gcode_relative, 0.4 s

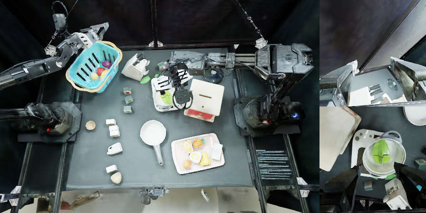R 90 -64 145, -2 0 -100, -34 94 1, 63. L 292 203 314, 79 -61 -5, -46 -65 60, 68. Camera -267 -13 872, 36 0 -93, -3 -100 -1

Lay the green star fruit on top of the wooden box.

T1 G91 G1 X4.6 Y4.1 Z-3.0 A0.3 B-0.6 C4.6 S62.2
